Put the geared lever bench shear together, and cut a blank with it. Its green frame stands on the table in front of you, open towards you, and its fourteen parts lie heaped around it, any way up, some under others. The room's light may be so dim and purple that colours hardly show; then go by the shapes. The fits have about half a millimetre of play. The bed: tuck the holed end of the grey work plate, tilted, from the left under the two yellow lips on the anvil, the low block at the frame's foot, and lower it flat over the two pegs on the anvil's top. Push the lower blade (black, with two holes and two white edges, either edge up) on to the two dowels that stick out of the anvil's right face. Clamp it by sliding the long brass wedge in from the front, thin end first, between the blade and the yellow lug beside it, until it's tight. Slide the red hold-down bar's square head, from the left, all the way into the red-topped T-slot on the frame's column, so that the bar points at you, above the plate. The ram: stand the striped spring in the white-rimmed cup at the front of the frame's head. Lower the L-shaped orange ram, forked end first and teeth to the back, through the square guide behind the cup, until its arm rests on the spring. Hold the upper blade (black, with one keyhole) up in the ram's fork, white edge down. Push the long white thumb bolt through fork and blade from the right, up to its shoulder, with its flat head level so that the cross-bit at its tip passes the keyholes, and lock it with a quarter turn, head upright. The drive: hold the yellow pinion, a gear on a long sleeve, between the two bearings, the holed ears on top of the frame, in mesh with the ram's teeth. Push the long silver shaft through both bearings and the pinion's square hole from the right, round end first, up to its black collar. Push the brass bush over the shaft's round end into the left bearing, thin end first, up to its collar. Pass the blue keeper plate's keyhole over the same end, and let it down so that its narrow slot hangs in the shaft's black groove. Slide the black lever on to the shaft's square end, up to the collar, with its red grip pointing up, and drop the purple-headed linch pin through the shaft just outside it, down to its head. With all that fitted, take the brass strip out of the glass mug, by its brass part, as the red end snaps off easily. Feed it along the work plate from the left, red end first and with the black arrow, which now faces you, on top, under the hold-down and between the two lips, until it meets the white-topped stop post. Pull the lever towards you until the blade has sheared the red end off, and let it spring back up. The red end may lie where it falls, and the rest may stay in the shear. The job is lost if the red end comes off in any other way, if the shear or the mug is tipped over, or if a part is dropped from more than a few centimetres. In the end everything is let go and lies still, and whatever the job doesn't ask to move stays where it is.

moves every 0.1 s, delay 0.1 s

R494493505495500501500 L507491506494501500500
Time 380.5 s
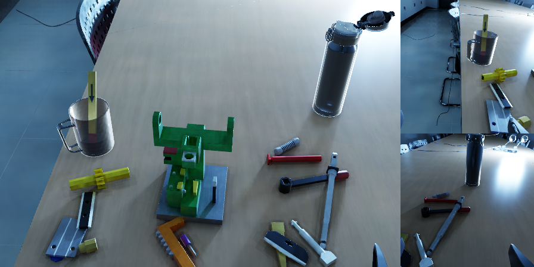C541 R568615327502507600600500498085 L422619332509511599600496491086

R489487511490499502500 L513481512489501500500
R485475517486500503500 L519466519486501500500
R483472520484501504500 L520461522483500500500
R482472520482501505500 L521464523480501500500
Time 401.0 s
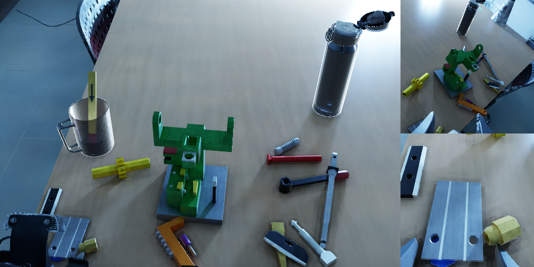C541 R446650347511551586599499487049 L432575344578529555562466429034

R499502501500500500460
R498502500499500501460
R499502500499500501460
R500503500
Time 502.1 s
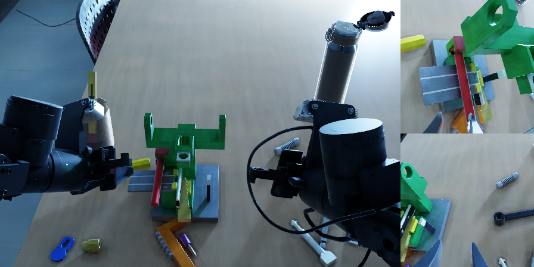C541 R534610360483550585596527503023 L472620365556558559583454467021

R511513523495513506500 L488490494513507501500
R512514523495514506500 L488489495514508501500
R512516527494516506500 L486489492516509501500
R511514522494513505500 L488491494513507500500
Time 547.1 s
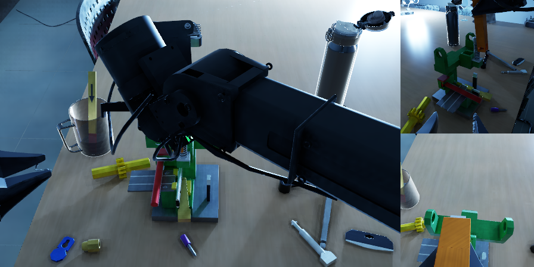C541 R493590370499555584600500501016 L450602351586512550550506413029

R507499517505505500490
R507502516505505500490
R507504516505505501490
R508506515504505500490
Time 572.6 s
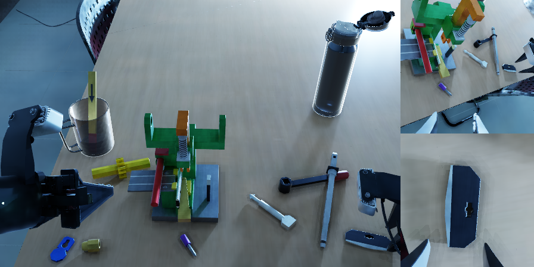C541 R578647351476597507528500596042 L472600337562549561578453458029

R498507502
R498507502
R498508502
R497509502
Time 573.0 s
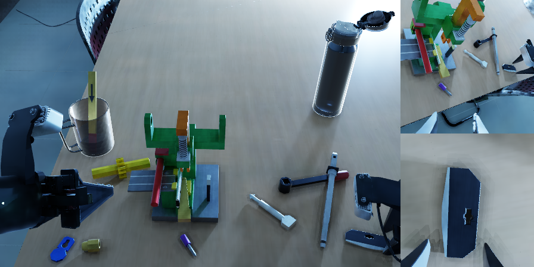C541 R578649352476597507528500596042 L472600337562549561578453458029

R497509502
R498506502
R499503501
R500502501
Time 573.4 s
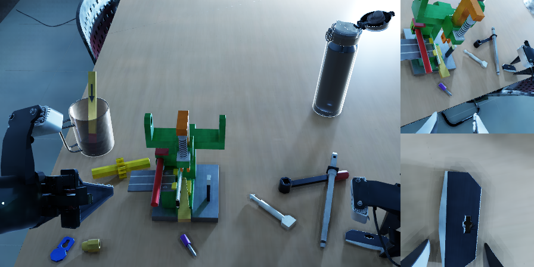C541 R577651352476597507528500596042 L472600337562549561578453458029

R500503501500500499460
R499503501500500499460
R500502501500500499471
R500502501500500499472
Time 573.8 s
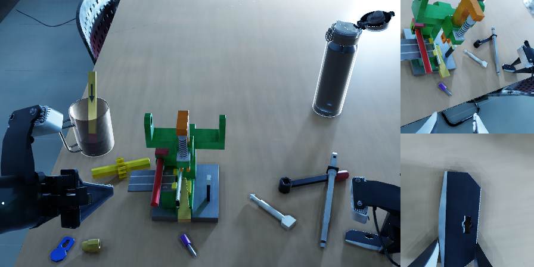C541 R577651352476597507528500596028 L472600337562549561578453458029

R500502501500500499472
R500502501
R500502501
R500502501
R500502501
R500502501
R500502501
R500502501
R500502501
R500502501
R500490501 L500500501500500500492
R500478501 L500500500500500500492
R489469500503497502490 L500500500500500500494
R478466499507494505490
R480477499505495505490
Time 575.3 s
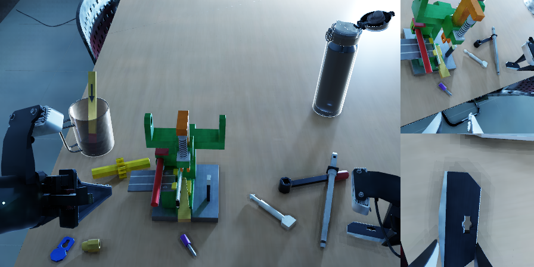C541 R574643352476597510525497597028 L472600337562549561578453458021

R475484499507492506490
R469486499509490506490
R469485501509490507490
R469484503510490507490
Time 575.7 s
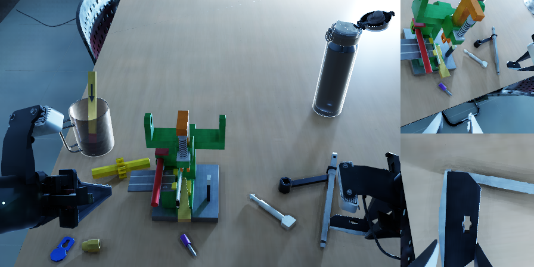C541 R564638352469594515515490598028 L472600337562549561578453458021

R466485501511489507490
R469485502510490507490
R468484503511490507490
R466483502512489507490
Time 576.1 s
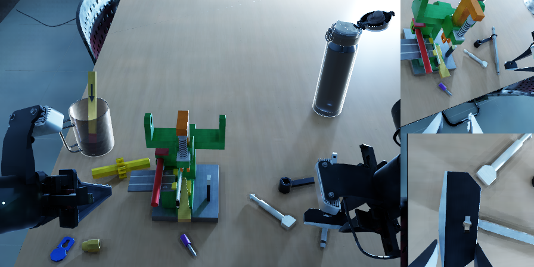C541 R554634352461590520504480598028 L472600337562549561578453458021

R469484502510490507490
R468484502510490508490
R466484501511489508490
R469484501510490507490
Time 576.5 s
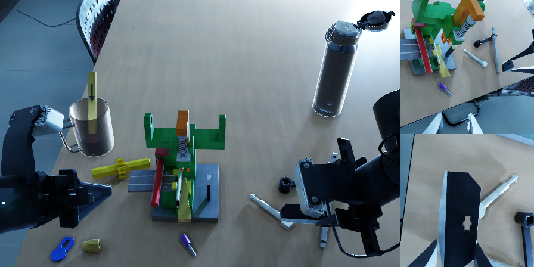C541 R544631352454585524495470595028 L472600337562549561578453458021

R468482502511490507490
R465482501512489507490
R468483501510489507490
R469482502511489508490
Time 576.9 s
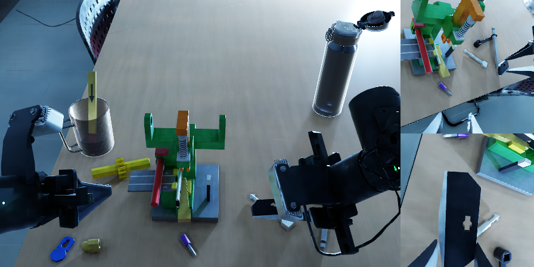C541 R531626352444578528484457589028 L472600337562549561578453458021

R466482501512489508490
R469482501511490508490
R468481501511489508490
R466481501511488508490
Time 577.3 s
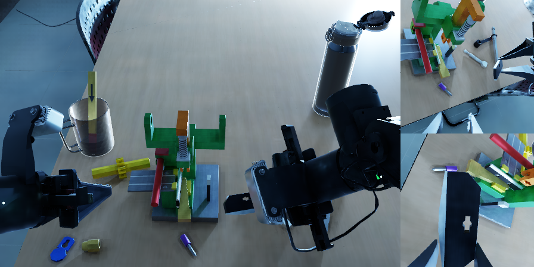C541 R520622352435571529478446581028 L472600337562549561578453458021

R468482500510489507490
R468482500511490507490
R465481501512489508490
R469482501510490507490
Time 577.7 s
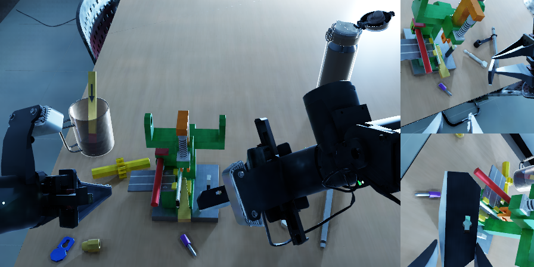C541 R508617352427562528471435570028 L472600337562549561578453458021

R470483501510489507490
R466480501512488508490
R469481500511489508490
R472481501510490507490
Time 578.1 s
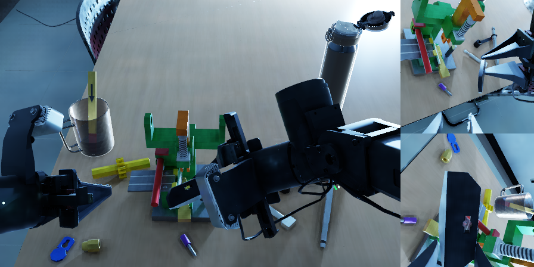C541 R499614351421556525468427561028 L472600337562549561578453458021

R475482502509491506490
R476483500509492506490
R480485500508493506490
R485487501506495505490
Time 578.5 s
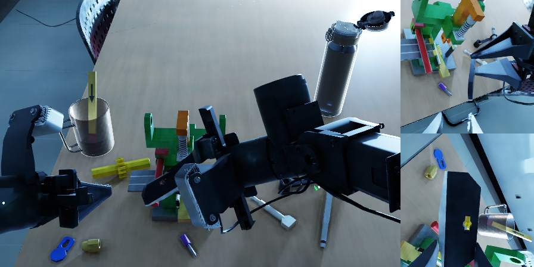C541 R490610351416550522467421551028 L472600337562549561578453458021

R488488501505495504490
R489488500505495504490
R489488500505495504490
R489489500505496504490
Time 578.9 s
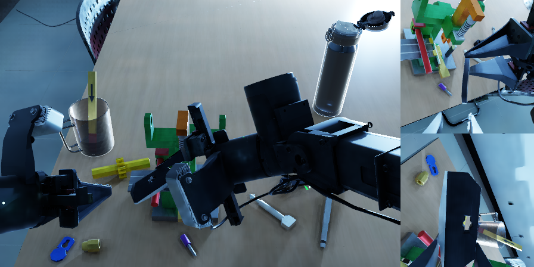C541 R486609352414546520467418546028 L472600337562549561578453458021

R489489500505496504490
R490489500505496503490
R492489501504497503490
R495490501503497503490
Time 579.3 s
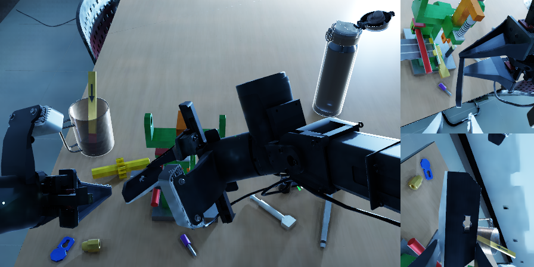C541 R483607352413544519467416543028 L472600337562549561578453458021

R496492501502498503490
R497492500502498502490
R498492500502499502490
R498493500
